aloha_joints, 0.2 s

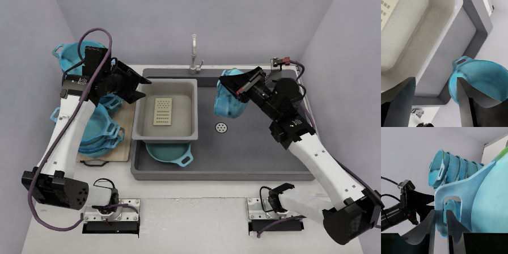R joints 23 59 54 6 -13 70, 308 -89 397, 80 60 -1, 23 -32 -92, 12. L joints -10 77 89 -55 16 -63, 329 171 335, 63 -37 -68, 50 -48 72, 47. Camera -190 30 975, 50 -2 -87, -1 -100 2
[-0.170, 1.348, 1.553, -0.961, 0.277, -1.098, 0.51, 0.400, 1.038, 0.938, 0.104, -0.220, 1.226, 0.13]

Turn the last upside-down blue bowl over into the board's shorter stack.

[-0.235, 1.426, 1.630, -0.981, 0.367, -1.192, 0.50, 0.445, 1.092, 0.898, 0.446, -0.246, 1.341, 0.00]
